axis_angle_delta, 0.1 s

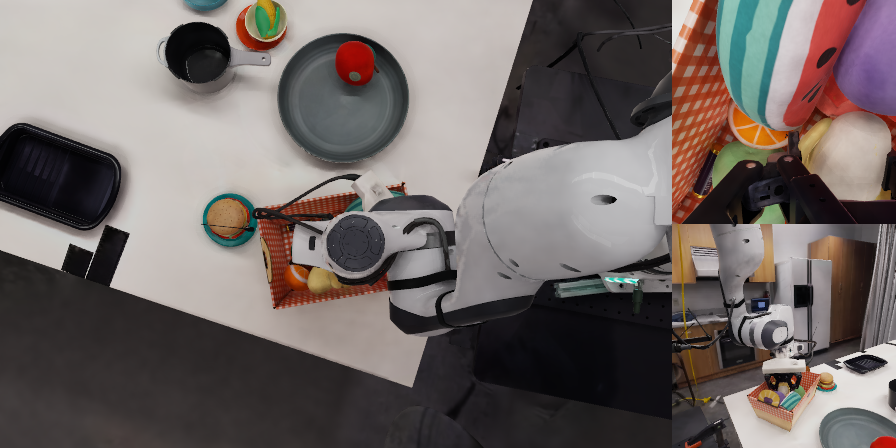R 461 106 54, 0 0 -100, -77 64 0, 49. Camera 479 133 1041, 1 -7 -100, -98 -18 0

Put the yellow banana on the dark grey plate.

position: 0.3 0.0 2.2; rotation: 0.82 -0.56 0.14 0.1; gripper: 0.8
